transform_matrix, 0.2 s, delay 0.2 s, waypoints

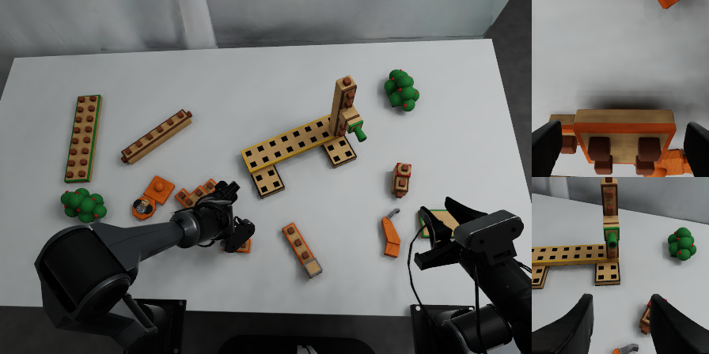R 179 -233 259, 84 33 -43, 35 -93 -4, 39. L 253 208 38, 35 36 -86, -72 70 1, 85. Camera -2 -2 869, 37 8 -93, 2 -100 -8
right matrix: 0.419 0.353 0.837 0.179 0.118 -0.935 0.335 -0.233 0.900 -0.041 -0.433 0.259; gripper: 0.039
left matrix: -0.606 -0.715 0.347 0.253 -0.616 0.699 0.363 0.208 -0.502 0.006 -0.865 0.038; gripper: 0.085

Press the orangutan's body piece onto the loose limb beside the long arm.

right matrix: 0.420 0.355 0.835 0.179 0.119 -0.934 0.337 -0.233 0.900 -0.042 -0.434 0.259
left matrix: -0.596 -0.728 0.340 0.254 -0.630 0.686 0.364 0.210 -0.498 0.003 -0.867 0.035; gripper: 0.086
